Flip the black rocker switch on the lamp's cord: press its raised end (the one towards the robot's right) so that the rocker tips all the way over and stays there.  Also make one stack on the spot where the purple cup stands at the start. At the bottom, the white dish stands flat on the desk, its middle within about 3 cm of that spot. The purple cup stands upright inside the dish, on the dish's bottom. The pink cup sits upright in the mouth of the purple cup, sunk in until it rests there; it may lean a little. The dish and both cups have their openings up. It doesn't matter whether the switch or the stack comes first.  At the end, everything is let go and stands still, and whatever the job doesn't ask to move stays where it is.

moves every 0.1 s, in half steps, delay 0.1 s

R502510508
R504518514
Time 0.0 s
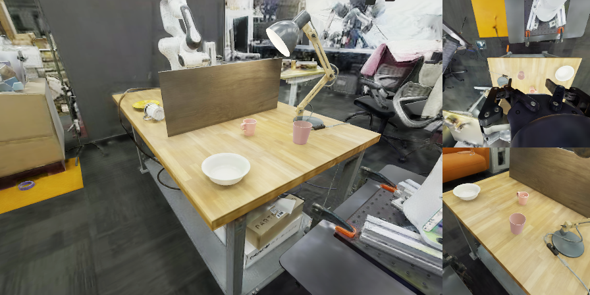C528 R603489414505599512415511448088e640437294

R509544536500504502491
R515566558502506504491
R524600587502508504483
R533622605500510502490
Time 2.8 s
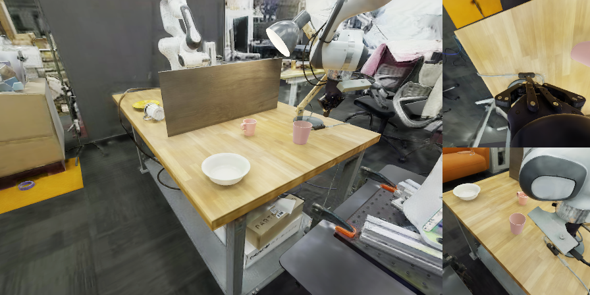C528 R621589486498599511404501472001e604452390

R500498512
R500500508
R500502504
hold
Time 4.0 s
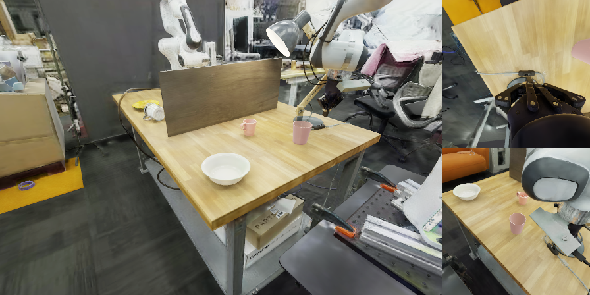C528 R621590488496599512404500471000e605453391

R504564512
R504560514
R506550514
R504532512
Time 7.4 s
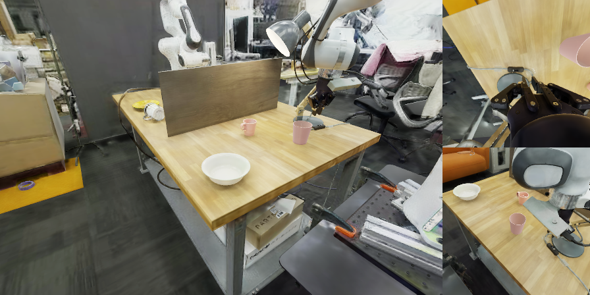C528 R608586485497599513406501466022e601449386

R398456340478490493538
R412470352480490494528
R435482374484494494531
R455490393486496496522
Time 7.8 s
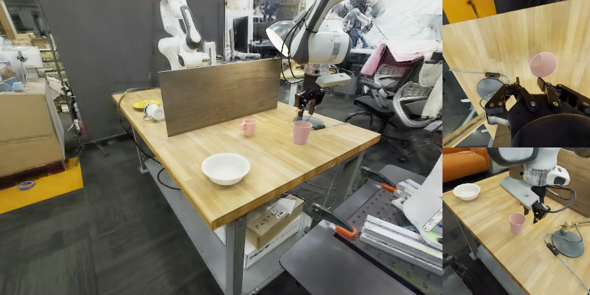C528 R589582468498600506409501459057e597442376

R480496417488500496526
R495498438490502496517
R507492456494502498514
R511486464494504498506
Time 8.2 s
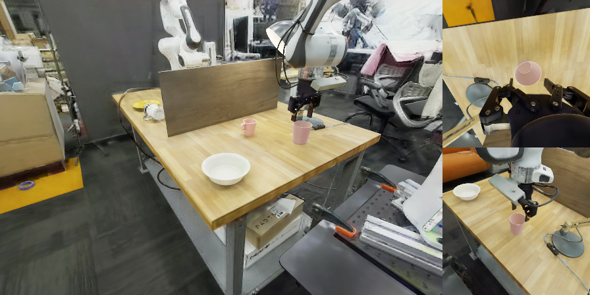C528 R584584460499600502410500456085e595440373

R509484470
R509482472
R509482472
R509482472
R509482472
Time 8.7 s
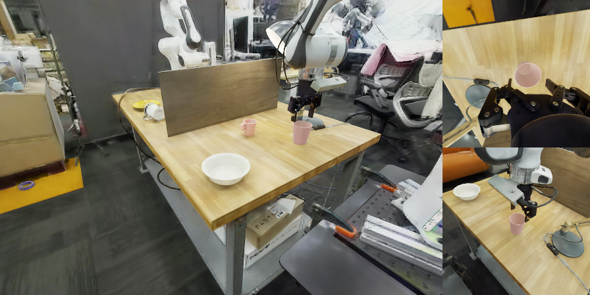C528 R584584459500600501410500457088e595440372

R507482478
R504486486
R502492492
hold
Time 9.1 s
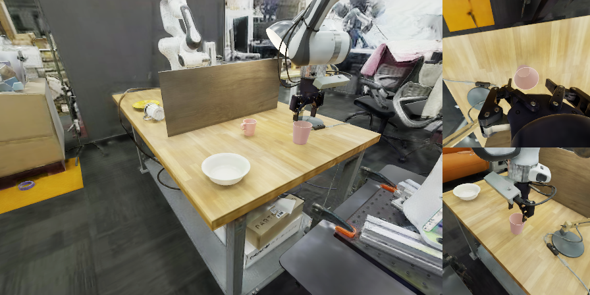C528 R585582456500600500409500458088e597438370

hold
R500506504
R500504506
R500504506
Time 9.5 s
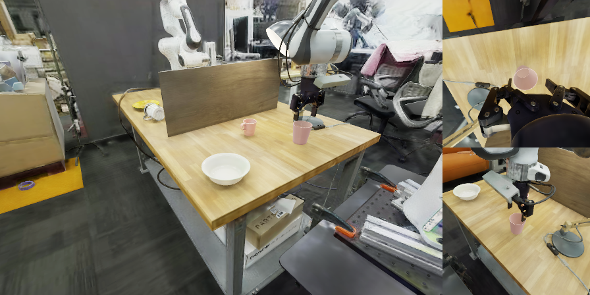C528 R585582455500600499409500458088e597438370

R502504506
R500504506
R500504506
R500504506
R500504506
R500512512
R500518520
R497538522
R497556524
R496562520
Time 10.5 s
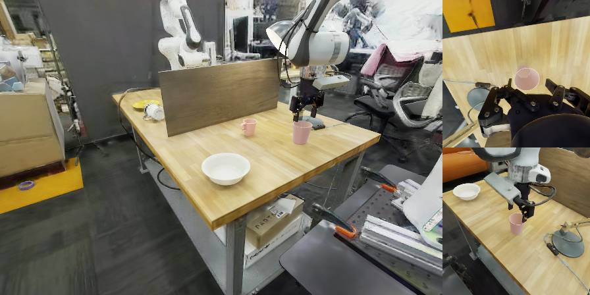C528 R585584456501600499409501458088e596439371

R494564518
R494552516504498504500
R494540514504498506500
R494524514504498506500
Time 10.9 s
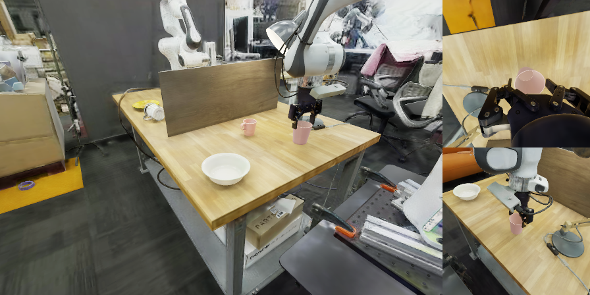C528 R585592456503600498409502458088e593443376

R494512514504498506500
R494504514504498506500
R492502512504498506500
R492502510504498506460
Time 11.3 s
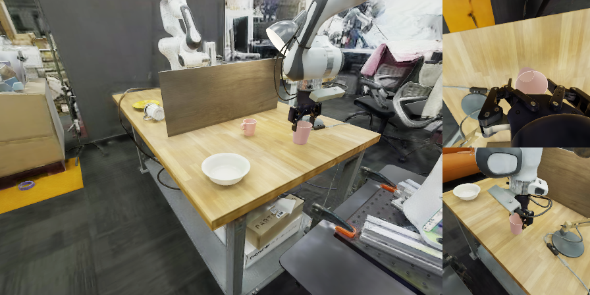C528 R585594457503600498409502458088e592445378

R494504508504498506460
R496504508502498506460
R498504504502498504460
R498504502502498502460
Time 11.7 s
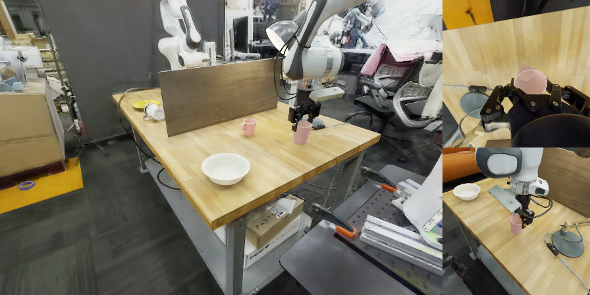C528 R585594458501600499409500458076e593445378

R498504500502498502460
R498504498
R500504496
R500504496
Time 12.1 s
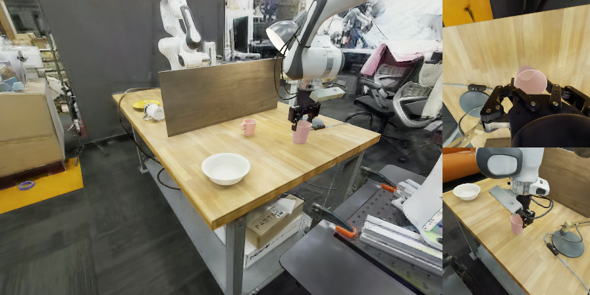C528 R585594459500600500410500457076e593445378

R500504496
R500490492
R498478488
R479460471
R457442457
R424420430
R402404408
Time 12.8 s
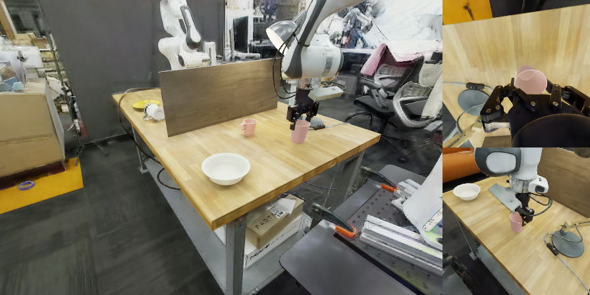C528 R581592458499600501410500456076e593444376

R389404385496500498490
R385408373496498498490
R383428367496494496490
R383444365496492496490
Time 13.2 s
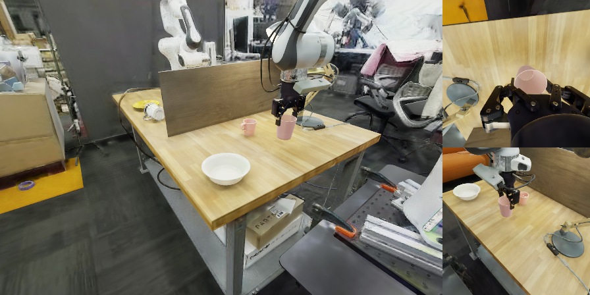C528 R562582446498600502411500454076e592437365

R381462363496488496490
R381474365496486496490
R381480369496484496490
R381482373496484496490
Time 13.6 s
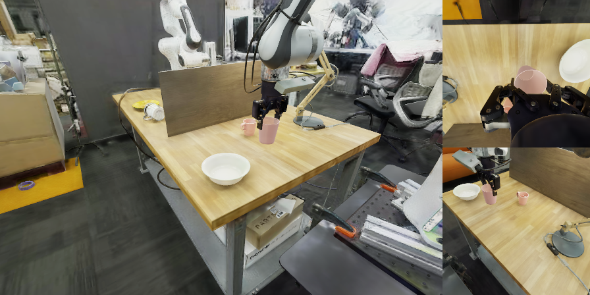C528 R540578429498600501416499446076e591434357

R381482377498484494490
R379482383498484494490
R384482395500484494490
R392488405500486494490
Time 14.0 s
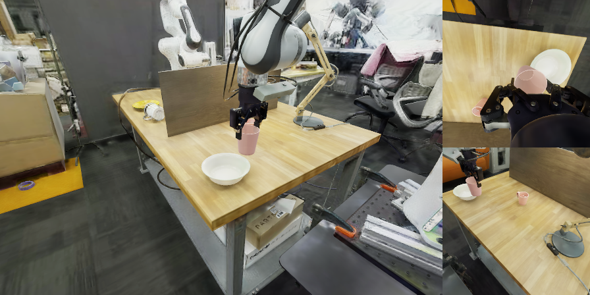C528 R519577410497600500422498437076e586434352

R412498426500488492490
R429508442500492490490
R457514467500496490490
R476518483500498490490
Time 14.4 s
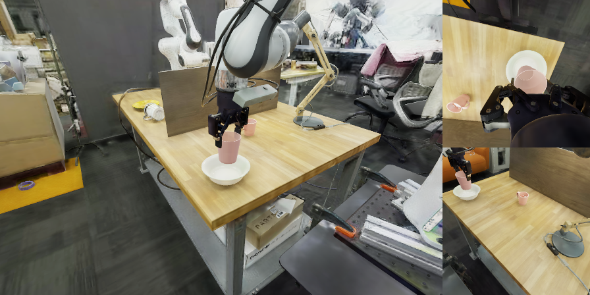C528 R504577397496600500427497431076e582436350

R494512496500502490490
R502504502500502492490
R504498502502504492490
R506494502502504492490
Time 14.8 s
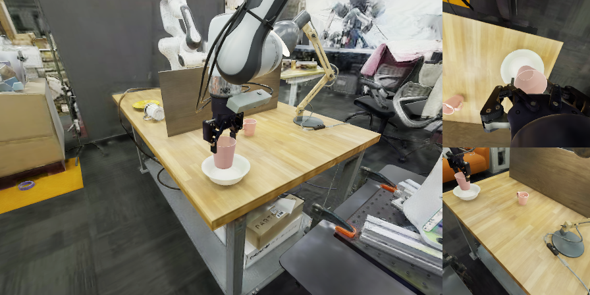C528 R502580396497600499428497430076e579438350

R508492500502504492490
R508492500502502492490
R506492500500502494490
R506494500
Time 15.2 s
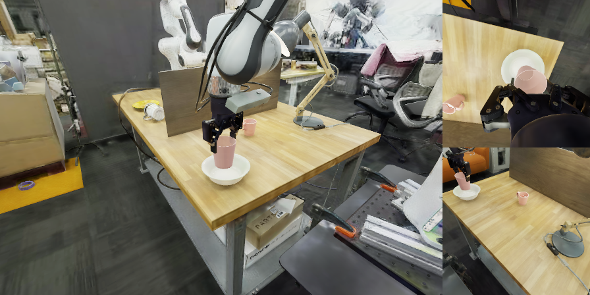C528 R502580396499600500428499431076e579438350

R506496502
R506496502
R504498500
hold
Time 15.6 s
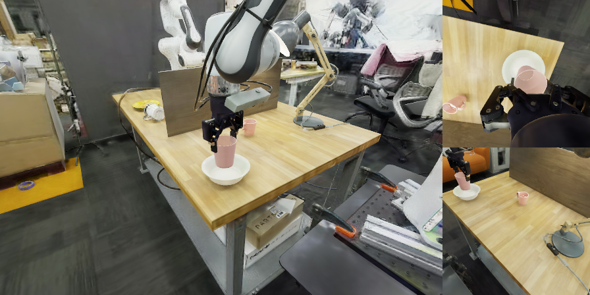C528 R502579396500600500427500431076e579438350

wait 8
R504506504
R506516508
R508540510
R508562510
R504572510
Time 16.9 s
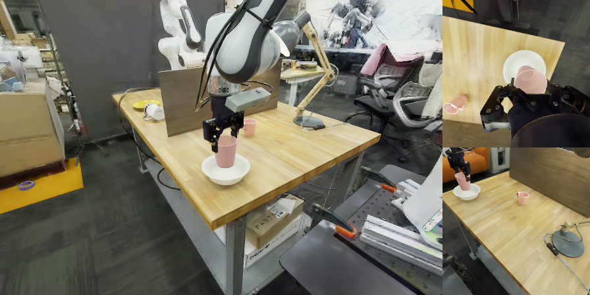C528 R503580396501600500427500432076e578438350

R498574510
R494564510
R490552510
R488540510
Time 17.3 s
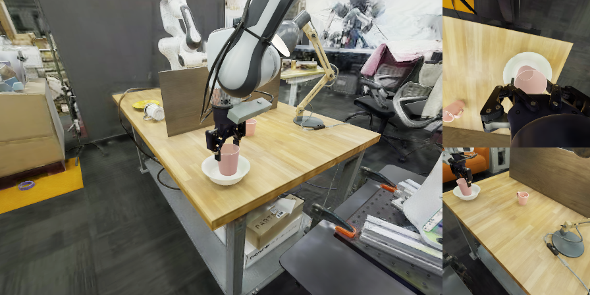C528 R505588396502600500427502432076e574441352

R486534510
R484528510
R484524508
R484520508
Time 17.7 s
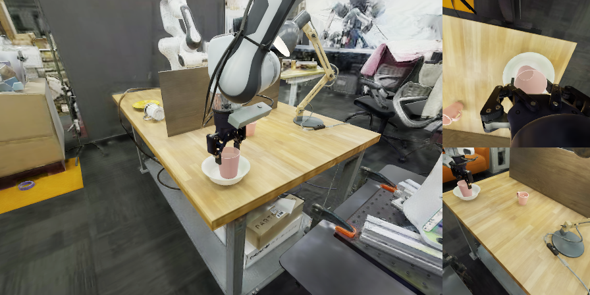C528 R505590397503600500427502432076e573442353

R484520508
R484518508500498506514
R484518508500498506512
R486518506500498504511
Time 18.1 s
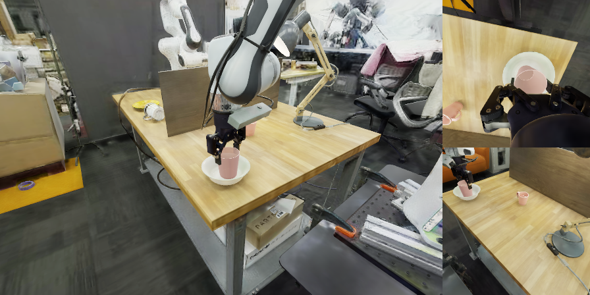C528 R505591397502600500427501432079e573442353

R490514504498500502506
R494510502
R496504502
hold
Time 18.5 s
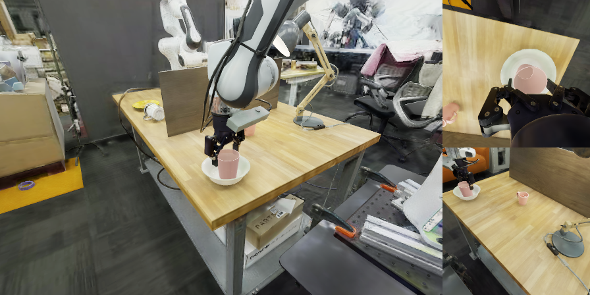C528 R503593398500600500427500432088e571444355

R500496498
R502496498
R502496496
R504496498
R504484498
R504472498
R498444492504500496500
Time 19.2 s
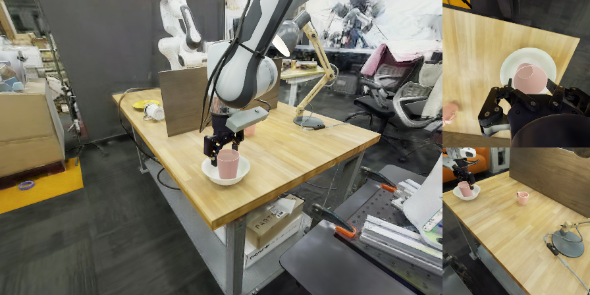C528 R503593398500600500427500432088e571444355

R492418486506498494500
R475416461516498480500
R461422443527500471500
R452452429537500461489
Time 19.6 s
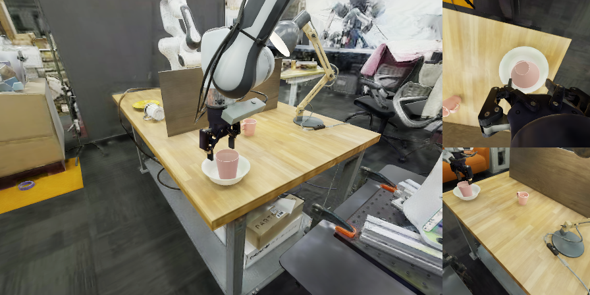C528 R499585396503600503429504430088e573442351

R446480427545500455489
R451510443549500453480
R453534463553500453489
R464556489549502457470
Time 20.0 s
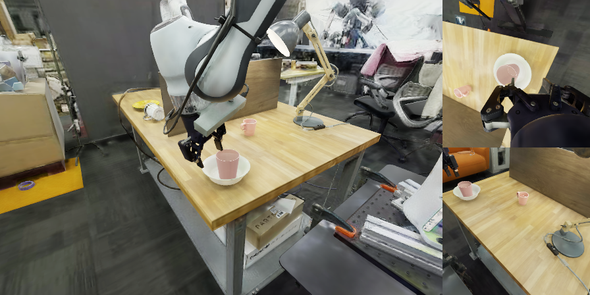C528 R492580381522595520434530431070e567444341

R472568507547502461480
R483558526537502473469
R491542538528502483479
R495518540520502490489
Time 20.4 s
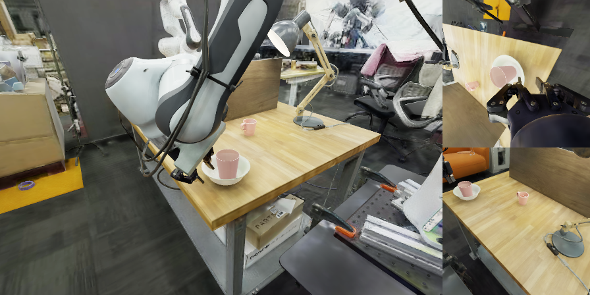C528 R489590377537586535442551436038e555455335

R497496536516502494500
R497484528514502496500
R498482520512502498500
R500484516512502498500
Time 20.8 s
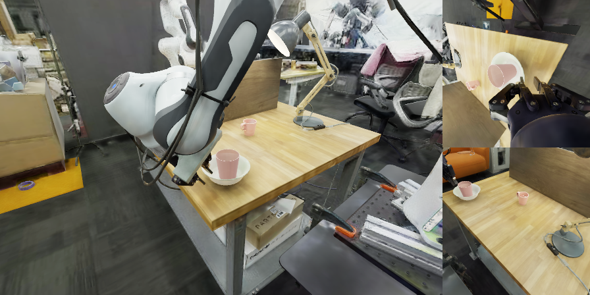C528 R488593379539584537443554438032e551459335

R504486516512502496500
R504488514510502496500
R502492508506502498500
R498498504
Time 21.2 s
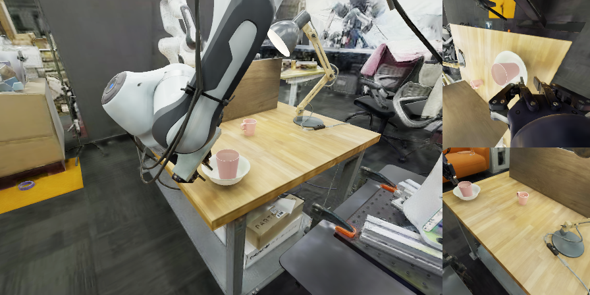C528 R489591381540582540443557441032e551459334

R498502502
R500502500
hold
hold
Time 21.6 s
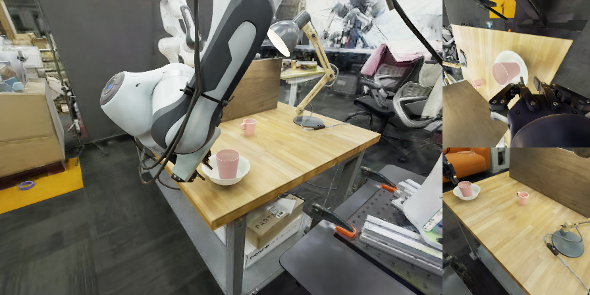C528 R489591381540582541443558441032e551459334

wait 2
R504508504
R508516508
R516534516
R521550525
R519554524
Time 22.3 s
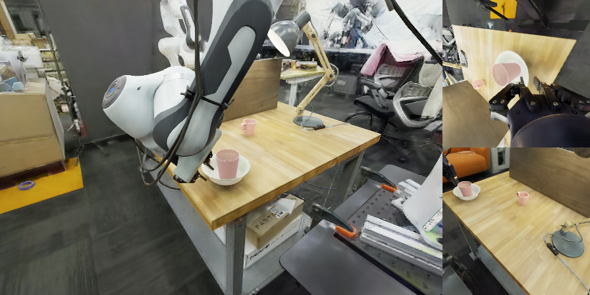C528 R490593383542581541443559442032e550460334

R517554524
R516544518
R512534512498498506500
R508522506498498506500
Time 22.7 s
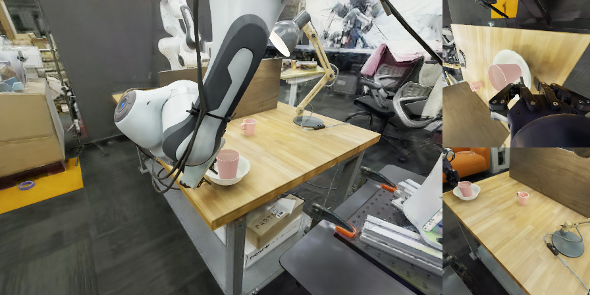C528 R493599386543580542444560442032e548463335

R504514500496498506500
R504508498496498506500
R502506498496498506500
R502506498496498506468
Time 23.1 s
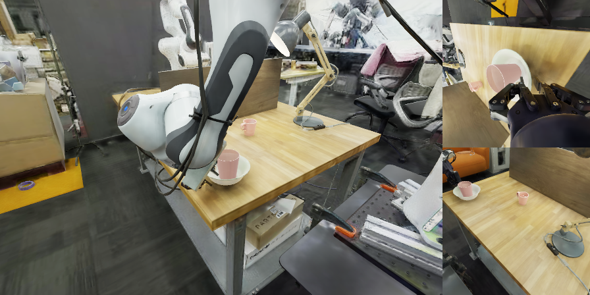C528 R493601387542580542444560443032e548464335

R504506498496498506468
R506504498496500504471
R506500498498500502481
R504496496498500502491
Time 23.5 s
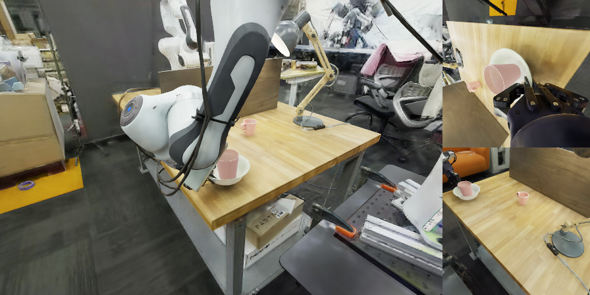C528 R493602387541581542444559442008e548464336

R502496494498500502494
R502496494498500500494
R502496494498500500494
R502496494
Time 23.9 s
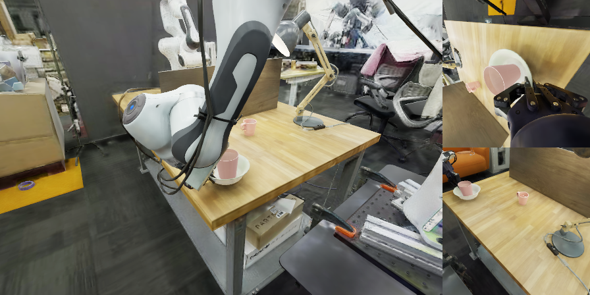C528 R493602387540582541443557441007e548463336

R500496496
hold
hold
R504486504
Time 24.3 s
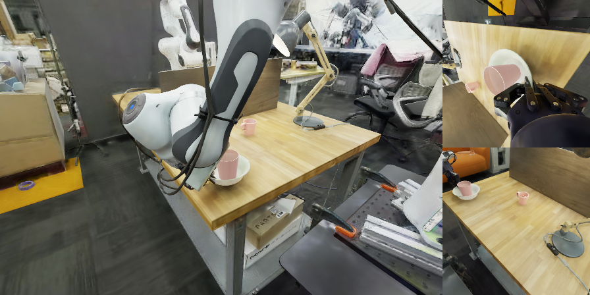C528 R493602386540582541443557441007e549463336

R506476506
R524458519
R539440531
R571442554
R598448574
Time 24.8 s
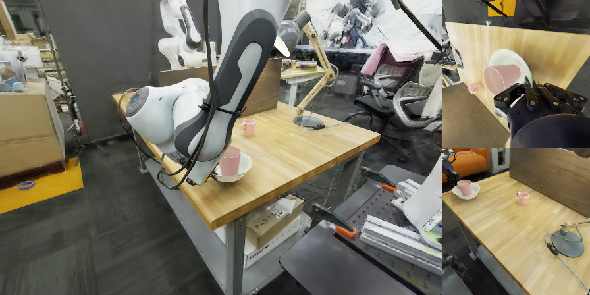C528 R496598388540582540442557441007e551460337

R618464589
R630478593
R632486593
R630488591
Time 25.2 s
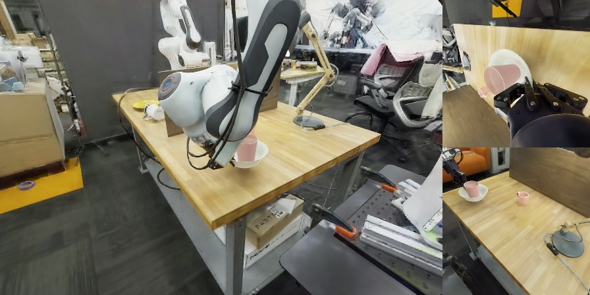C528 R512594401541582541442558442007e558452342

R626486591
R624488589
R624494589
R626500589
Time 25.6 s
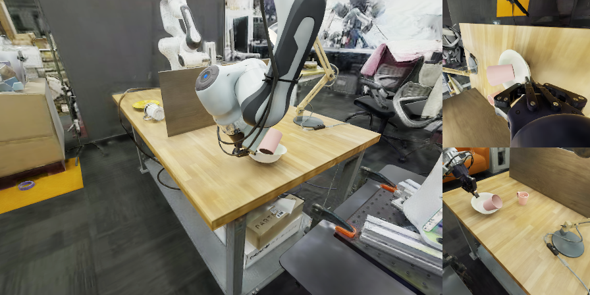C528 R531593415541581542443559443005e564447347

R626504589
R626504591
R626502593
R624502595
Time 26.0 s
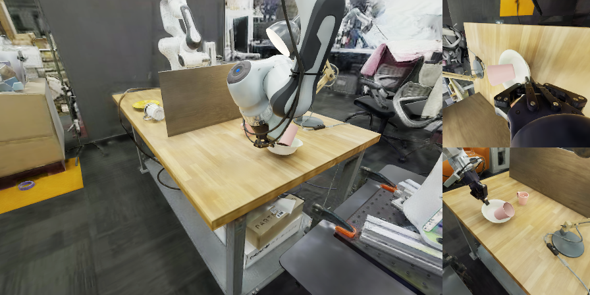C528 R550593427541581541443558442005e570444352

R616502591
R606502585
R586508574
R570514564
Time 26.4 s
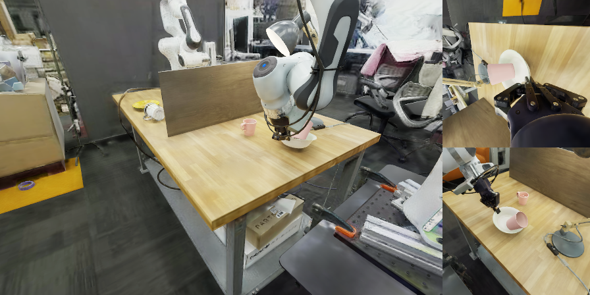C528 R567592439540582540442557442005e573443358

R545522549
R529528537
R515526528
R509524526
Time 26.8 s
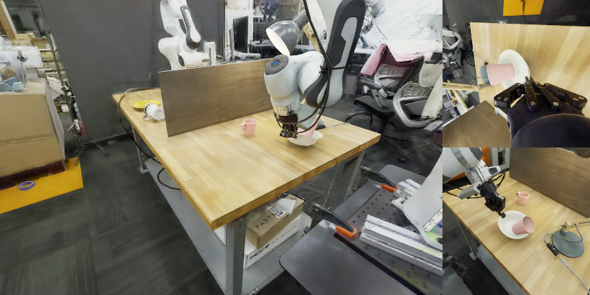C528 R573593443539583540441556442005e575444361

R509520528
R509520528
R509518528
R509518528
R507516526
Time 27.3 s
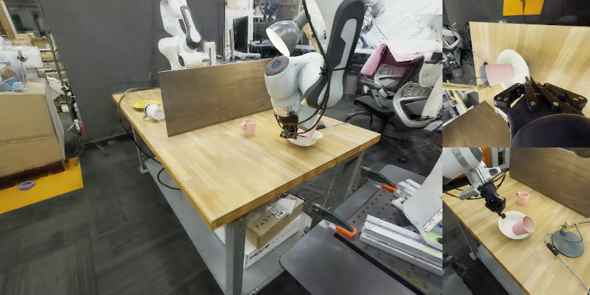C528 R574594443539583540441556441006e574445361

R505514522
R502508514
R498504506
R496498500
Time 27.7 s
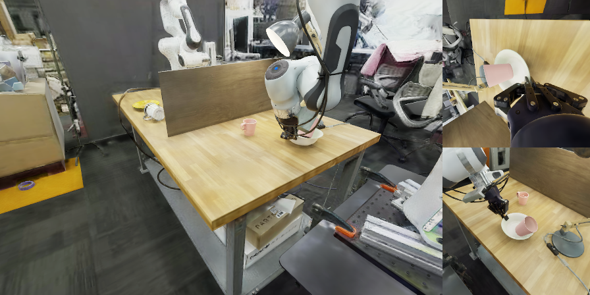C528 R575596447540582541443557441006e571447363

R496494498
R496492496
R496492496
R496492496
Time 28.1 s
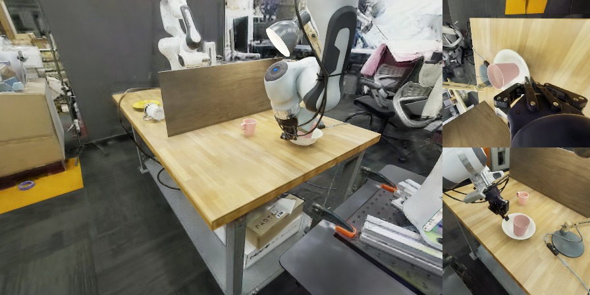C528 R575597447540582541444558441006e570448363

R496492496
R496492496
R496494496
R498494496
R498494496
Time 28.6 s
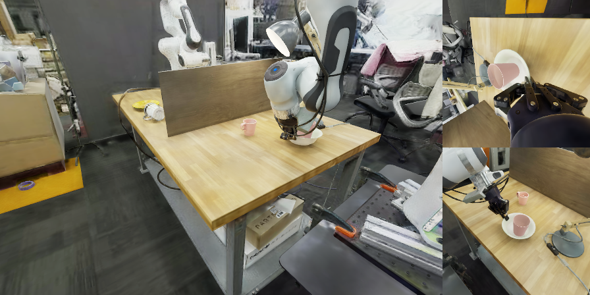C528 R575597447540582541444558441006e570448363

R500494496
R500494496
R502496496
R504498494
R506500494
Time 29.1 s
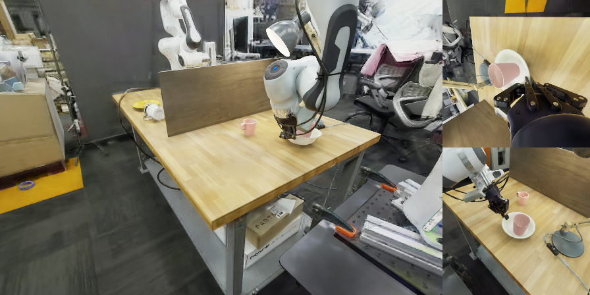C528 R574596447539582541443557441006e571448363

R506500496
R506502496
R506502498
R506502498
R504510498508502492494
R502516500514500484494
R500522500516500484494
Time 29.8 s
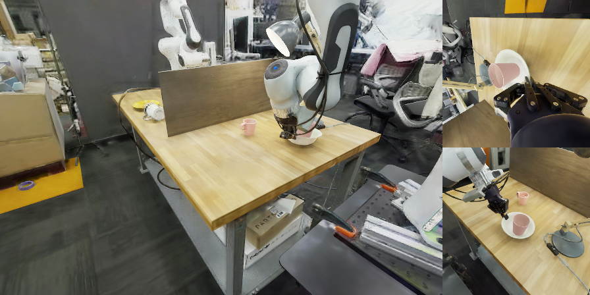C528 R574596446540582541444558441006e571447362

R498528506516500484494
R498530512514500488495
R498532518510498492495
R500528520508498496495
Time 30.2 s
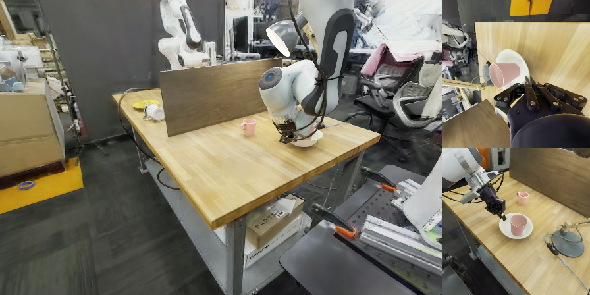C528 R574597444545577545447563444006e567449359

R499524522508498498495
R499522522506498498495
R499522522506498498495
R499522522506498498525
